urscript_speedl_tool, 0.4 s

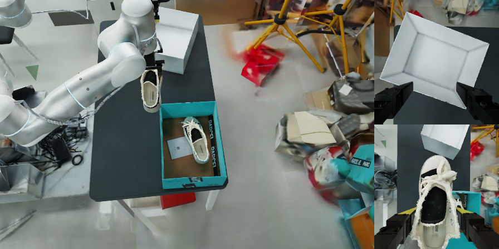R -156 993 741, -1 100 0, 100 1 9, 67. L -166 1134 1276, 2 100 -2, 9 -2 -100, 84. Camera 1392, 0 89 46, 100 0 0

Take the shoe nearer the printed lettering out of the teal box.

speedl(in_tool([0.016, -0.001, 0.015, 0.00, 0.00, 0.00]), a=5) # right
rq_move(175) # right
speedl(in_tool([0.000, 0.000, 0.000, 0.00, 0.00, 0.00]), a=5) # left
rq_move(0) # left
